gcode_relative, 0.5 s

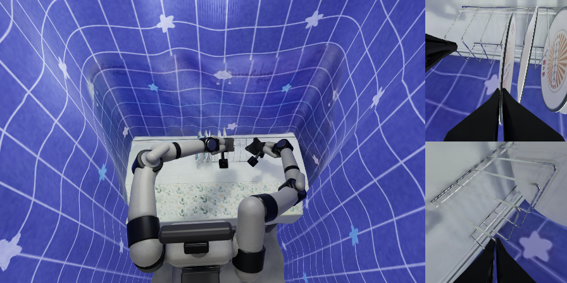R 529 -259 105, 40 58 -71, 33 63 70, 2. L 497 -134 205, 47 -22 -85, 12 98 -18, 3. Camera -124 -36 1270, 52 -3 -85, -6 -100 0

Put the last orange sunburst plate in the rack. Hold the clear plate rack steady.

T1 G91 G1 X0.0 Y0.0 Z0.0 A0.0 B0.0 C0.0 S0.0
T2 G91 G1 X2.5 Y-0.4 Z-12.5 A0.0 B0.0 C0.0 S0.0
